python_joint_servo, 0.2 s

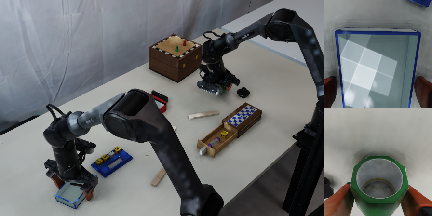R joints 20 125 -79 -32 61 -59, 387 -268 29, 6 -50 -87, 99 12 0, 47. L joints 26 123 -77 -1 51 88, 366 414 16, -1 -1 -100, -94 -35 1, 88. Camera -301 715 870, 56 -54 -63, -70 -72 0
right.servo_j([0.354, 2.182, -1.385, -0.567, 1.059, -1.022])
right.gripper.move(0.047)
left.servo_j([0.452, 2.148, -1.346, -0.017, 0.894, 1.544])
left.gripper.move(0.088)

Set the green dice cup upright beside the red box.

right.servo_j([0.355, 2.175, -1.384, -0.566, 1.062, -1.023])
right.gripper.move(0.040)
left.servo_j([0.450, 2.143, -1.349, -0.017, 0.903, 1.540])
left.gripper.move(0.089)
